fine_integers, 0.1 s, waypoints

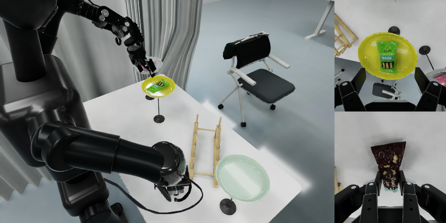R 310 -213 18, 22 45 -86, -89 45 0, 31. L 441 175 341, 30 -5 -95, -20 97 -12, 87. Camera 41 -600 901, 41 61 -68, 83 -56 0
30965,-21278,1845,-14002,22711,3813,3149,44141,17547,34104,-3141,28290,-1235,8697

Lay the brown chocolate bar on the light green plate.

30957,-21274,1763,-14036,22715,3885,1987,44129,17555,34061,-3168,28352,-1206,8740
